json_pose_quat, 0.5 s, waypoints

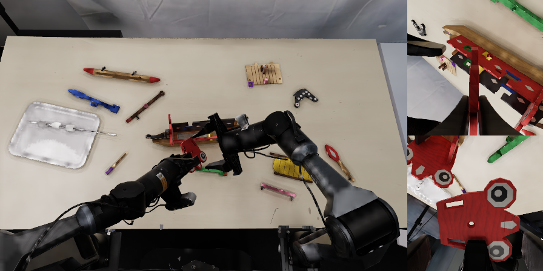R 240 -15 186, -4 76 -64, -80 -41 -43, 82. L 219 31 175, 59 -49 -65, -10 75 -65, 6. Camera 7 2 933, 34 -2 -94, 0 -100 2
{"right": {"position": [0.240, -0.015, 0.186], "rotation": [0.368, -0.814, 0.399, 0.208], "gripper": 0.082}, "left": {"position": [0.219, 0.031, 0.175], "rotation": [0.274, -0.152, 0.894, -0.319], "gripper": 0.006}}

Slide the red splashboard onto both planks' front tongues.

{"right": {"position": [0.289, -0.036, 0.209], "rotation": [0.297, -0.864, 0.401, 0.066], "gripper": 0.020}, "left": {"position": [0.235, 0.029, 0.175], "rotation": [0.223, -0.343, 0.844, -0.348], "gripper": 0.000}}
